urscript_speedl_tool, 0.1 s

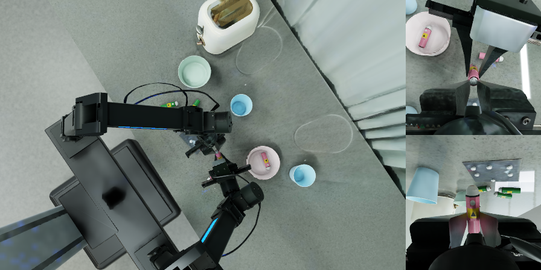R 56 1009 -11, -26 50 82, -92 13 -37, 17. L 42 981 11, 28 86 -42, -82 -1 -58, 10. Camera 1131, 0 100 6, 100 0 0

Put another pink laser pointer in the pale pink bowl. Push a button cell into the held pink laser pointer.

speedl(in_tool([0.000, 0.000, 0.000, 0.00, 0.00, 0.00]), a=5) # right
rq_move(255) # right
speedl(in_tool([0.000, 0.000, 0.000, 0.00, 0.00, 0.00]), a=5) # left
rq_move(255) # left
